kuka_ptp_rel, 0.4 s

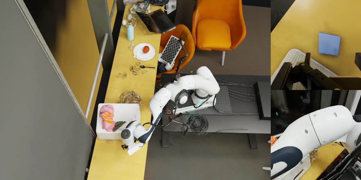R joints 24 64 29 -54 -26 108 100, 589 494 105, -8 -1 -100, 78 62 -7, 78. Camera 509 979 2082, 3 -45 -89, -100 -7 -1

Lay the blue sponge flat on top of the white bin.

PTP_REL {A1 -0.31, A2 -0.27, A3 0.18, A4 -0.81, A5 -0.08, A6 0.63, A7 0.27}
GRIP(78.3)
